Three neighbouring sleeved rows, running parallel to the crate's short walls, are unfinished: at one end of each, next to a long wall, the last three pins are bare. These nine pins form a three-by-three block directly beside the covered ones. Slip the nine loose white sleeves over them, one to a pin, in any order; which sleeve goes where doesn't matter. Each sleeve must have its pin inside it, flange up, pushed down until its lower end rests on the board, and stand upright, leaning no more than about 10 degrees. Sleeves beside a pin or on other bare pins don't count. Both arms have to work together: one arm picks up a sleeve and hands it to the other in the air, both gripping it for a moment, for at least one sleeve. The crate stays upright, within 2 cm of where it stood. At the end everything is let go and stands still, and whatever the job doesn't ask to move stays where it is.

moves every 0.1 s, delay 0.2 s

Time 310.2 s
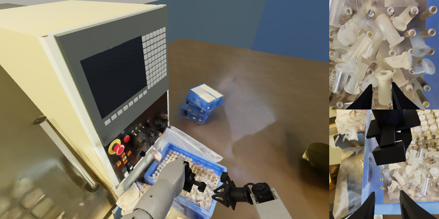C541 R556707334427563526552527581030e590657212 L532737352525596491447506416024e475644267 E500540

L498500500
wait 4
L500499500500501500495
L500499500500501500495
L500499500501500500490
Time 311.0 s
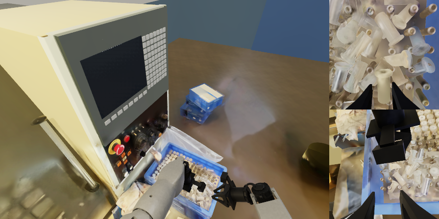C541 R556707334427563526552527581030e590657212 L532737352525596491447505416023e474644267 E500540

L500499500500500500491
L500500500500500500492
L501499500500500500493
L501499500500500500495
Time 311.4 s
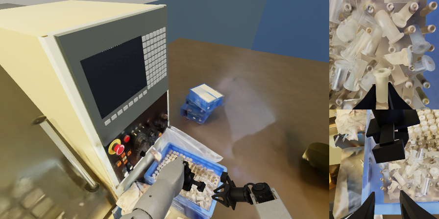C541 R556707334427563526552527581030e590657212 L531736352524597491447506416014e474644267 E500540

L501499500500500500495
L501487500500500500505
L500474500
L502473500499497493500
